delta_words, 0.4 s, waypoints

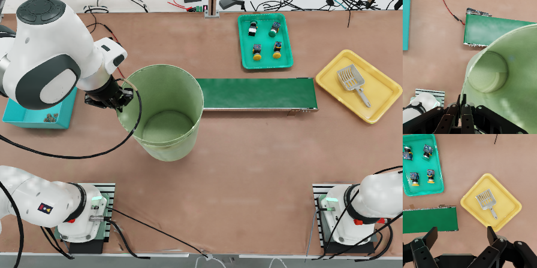R 573 622 637, -1 100 -4, 100 0 -7, 89. L -254 633 293, 0 100 -1, 99 0 11, 4. Camera 1034, -2 95 32, 100 2 0

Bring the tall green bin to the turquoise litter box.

R right 3 down 7 near 1 close 34 L left 157 down 2 away 44 ccw 1 close 4
